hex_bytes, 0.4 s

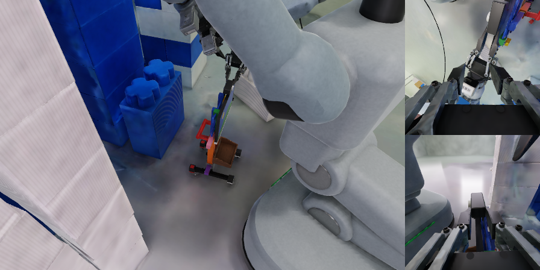R 97 536 721, -31 25 -92, -95 -3 31, 24. L 87 443 742, 53 80 27, -85 50 18, 40. Camera 1000, 0 75 67, 100 0 0

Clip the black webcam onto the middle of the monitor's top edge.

800800800800800800FFF7C88CD773772923B819A8
